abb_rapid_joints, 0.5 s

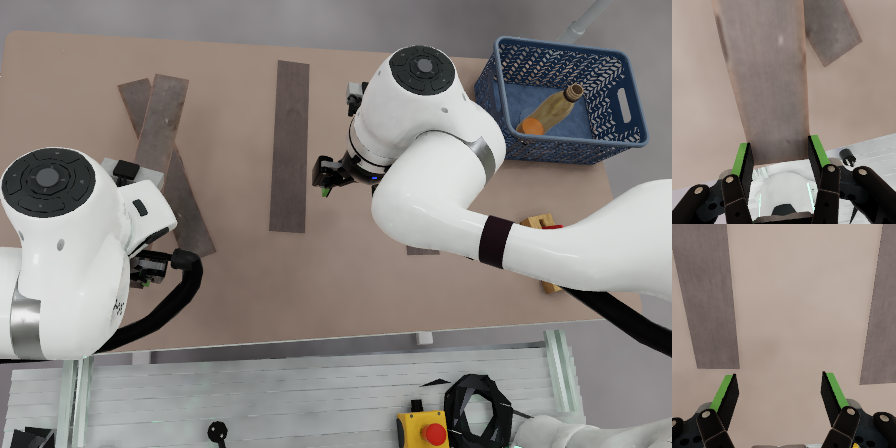R joints 24 16 20 -105 -6 121 51, 458 9 98, 1 0 -100, -3 -100 0, 81. L joints 2 -40 -12 -161 -7 121 9, 316 356 104, 0 0 -100, -16 -99 0, 56. Camera 146 208 857, 31 -21 -93, -5 -98 20
T_ROB_R: MoveAbsJ [24.3,15.5,19.6,-105.4,-6.1,120.8,50.7], vmax, fine, tool0;
T_ROB_R: g_MoveTo 81.1;
T_ROB_L: MoveAbsJ [1.5,-40.1,-12.0,-160.6,-7.3,120.5,9.1], vmax, fine, tool0;
T_ROB_L: g_MoveTo 56.3;

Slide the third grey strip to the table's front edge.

T_ROB_R: MoveAbsJ [31.6,32.2,18.6,-87.2,-11.3,118.5,59.2], vmax, fine, tool0;
T_ROB_R: g_MoveTo 81.4;
T_ROB_L: g_MoveTo 16.7;
